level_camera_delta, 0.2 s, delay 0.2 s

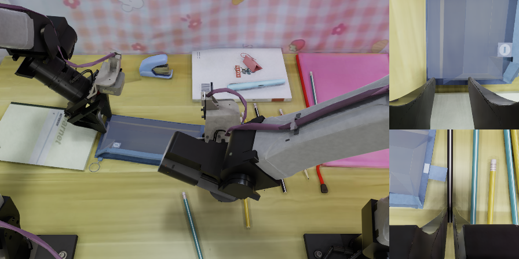R 46 571 311, -2 70 72, 100 -3 6, 6. L -197 566 426, 64 76 -8, -11 -2 -99, 42. Camera 590, 0 82 58, 100 0 0

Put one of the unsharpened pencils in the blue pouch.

R498480499505499500494 L491522482492500507499
